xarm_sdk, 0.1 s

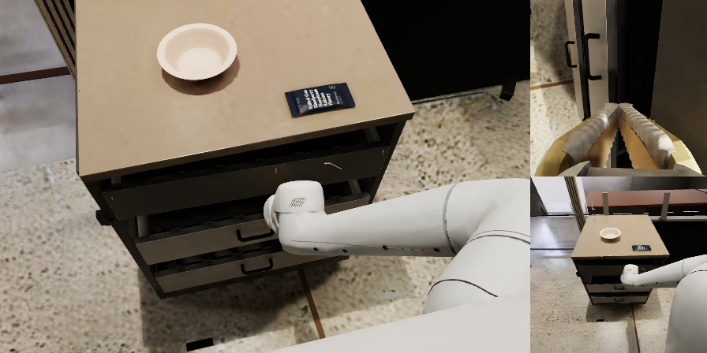R 605 -73 -224, 51 1 -86, 86 0 51, 0. Camera 153 60 688, 51 -12 -85, -22 -98 0
arm.set_servo_cartesian([604.7, -73.2, -224.4, 149.2, -0.7, 90.1])
arm.set_gripper_position(0)

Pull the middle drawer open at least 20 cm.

arm.set_servo_cartesian([601.8, -66.7, -238.0, 149.8, -0.4, 90.0])
